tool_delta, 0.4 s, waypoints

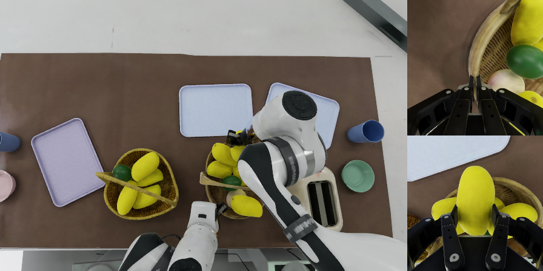R 137 725 76, -16 98 -12, 95 12 -27, 54. L 56 776 -132, 24 95 22, 70 -33 63, 6. Camera 851, 2 99 16, 100 -2 0

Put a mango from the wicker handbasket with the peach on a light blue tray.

R544533428496520499460 L500500500500500500494
